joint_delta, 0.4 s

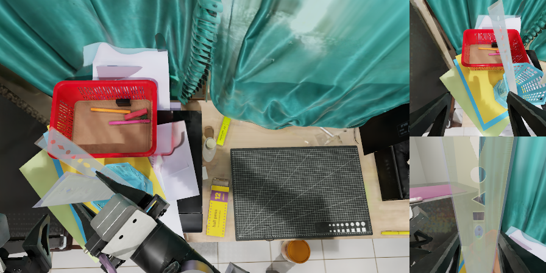R joints 61 127 127 0 11 0, 349 344 379, 64 77 1, 77 -64 1, 39. L joints 58 92 89 -51 44 43, 310 491 257, 81 -1 -58, 0 -100 1, 64. Camera 318 216 768, 26 -5 -96, -2 -100 5

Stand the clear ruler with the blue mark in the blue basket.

R501507507492505500489 L500500500500500500501
